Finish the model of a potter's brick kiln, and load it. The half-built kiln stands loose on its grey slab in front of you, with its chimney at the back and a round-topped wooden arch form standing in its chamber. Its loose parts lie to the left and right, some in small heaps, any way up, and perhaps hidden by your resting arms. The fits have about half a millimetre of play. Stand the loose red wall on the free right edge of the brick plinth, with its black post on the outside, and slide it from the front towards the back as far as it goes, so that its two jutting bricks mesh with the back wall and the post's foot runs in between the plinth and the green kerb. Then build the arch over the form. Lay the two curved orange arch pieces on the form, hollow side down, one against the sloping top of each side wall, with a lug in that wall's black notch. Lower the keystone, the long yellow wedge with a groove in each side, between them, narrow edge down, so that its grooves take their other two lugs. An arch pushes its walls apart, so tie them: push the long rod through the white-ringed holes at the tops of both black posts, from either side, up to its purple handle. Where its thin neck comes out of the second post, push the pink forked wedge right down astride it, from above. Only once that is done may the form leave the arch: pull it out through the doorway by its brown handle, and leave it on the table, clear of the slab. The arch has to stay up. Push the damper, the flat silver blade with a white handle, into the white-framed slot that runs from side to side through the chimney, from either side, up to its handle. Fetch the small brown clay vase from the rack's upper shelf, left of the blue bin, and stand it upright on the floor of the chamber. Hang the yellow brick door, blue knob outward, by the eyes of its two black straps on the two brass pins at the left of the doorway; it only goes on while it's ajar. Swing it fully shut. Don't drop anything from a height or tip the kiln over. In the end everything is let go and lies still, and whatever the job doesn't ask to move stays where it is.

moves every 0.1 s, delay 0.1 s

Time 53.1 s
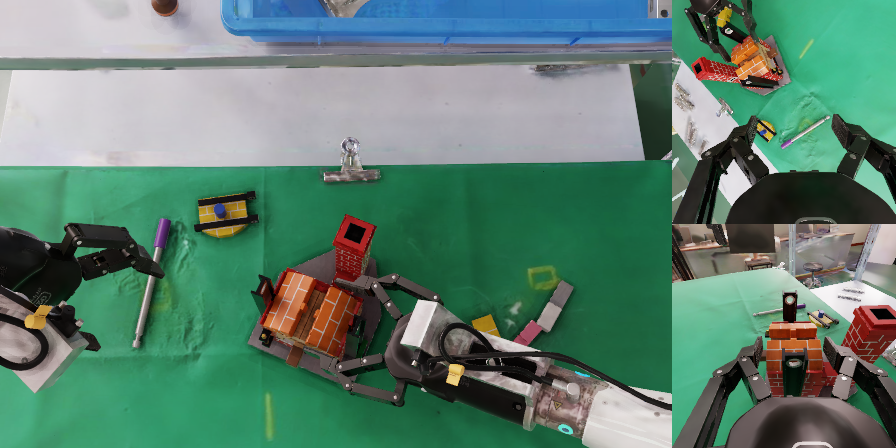C571 R497700289413533537539501592080e610636211 L455679285546589501433535435092e395581235

hold
hold
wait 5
R506496498500500500515
R511493496500500500515
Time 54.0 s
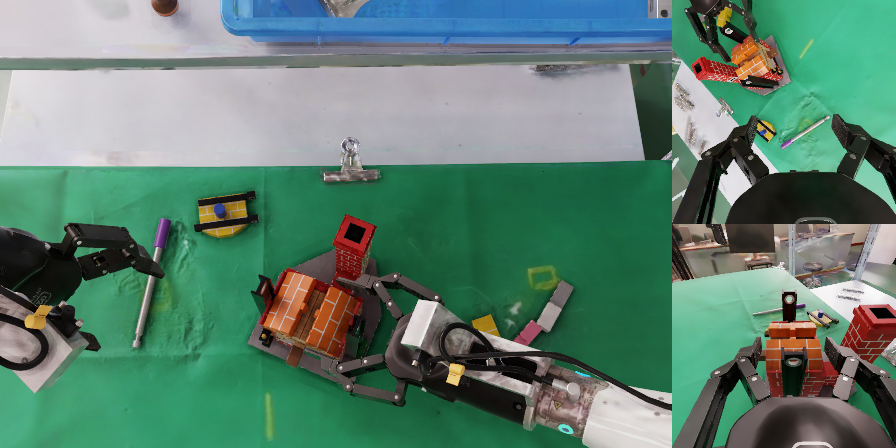C571 R497699289413533537539501592082e610635211 L455679285546589501433535435092e395581235

R520489493500500500511
R525487491
R535496493501494491500
R543506495503488483500
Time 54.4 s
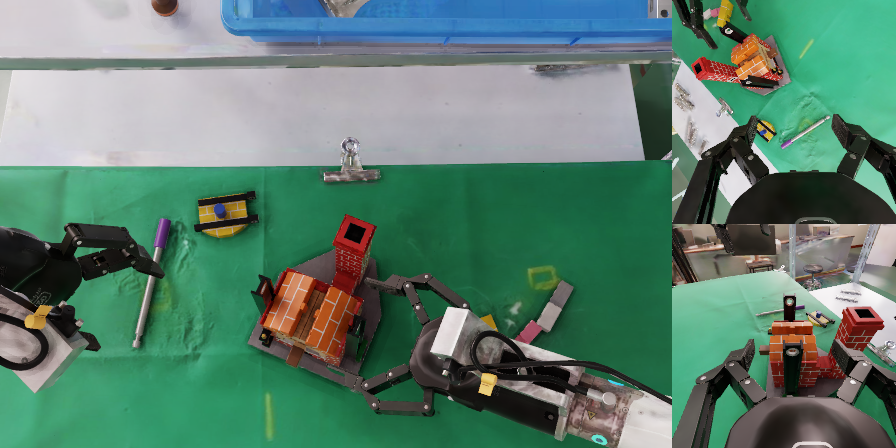C571 R506696284413536533536502593095e615628211 L455679285546589501433535435092e395581235

R548510505506484478500
R546512508505482476500
R542512508504481476500
R538510509503481477500
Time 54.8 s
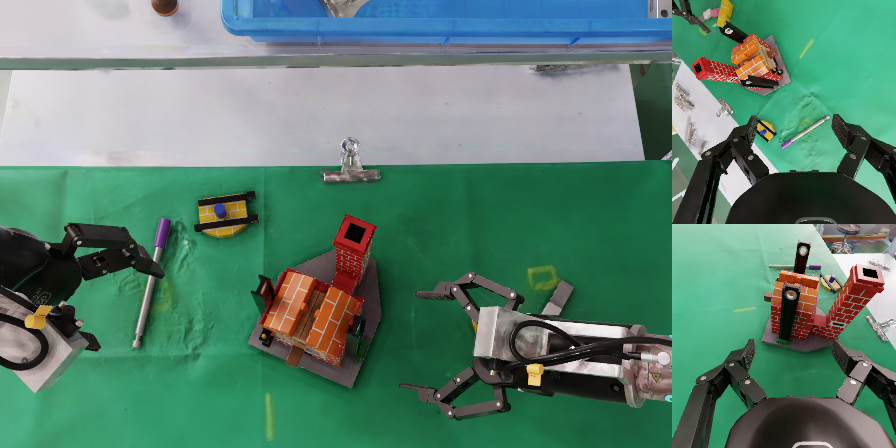C571 R524704283423562514511490599095e616614223 L455679285546589501433535435092e395581235

R537512507502482477500
R536512505501482476500
R536513505500482476500
R535513505499482477500
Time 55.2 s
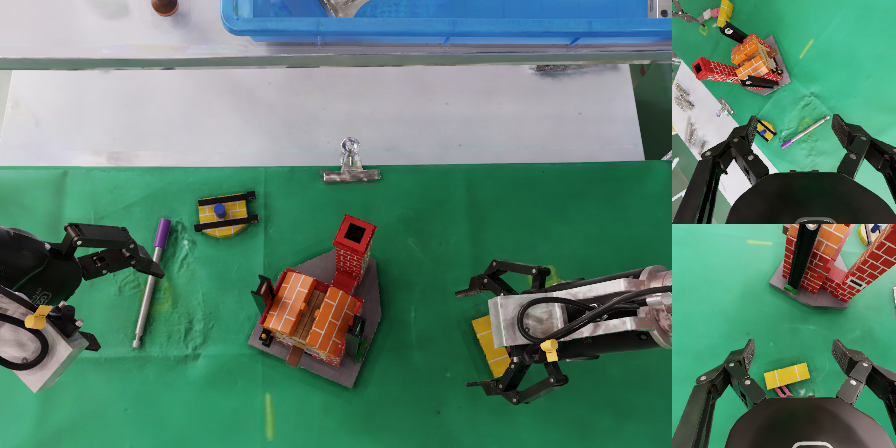C571 R541711283447585497483493598095e607604238 L455679285546589501433535435092e395581235

R528511504499485481500
R520508502499488485500
R510504502499494492500
R503501502500498497500
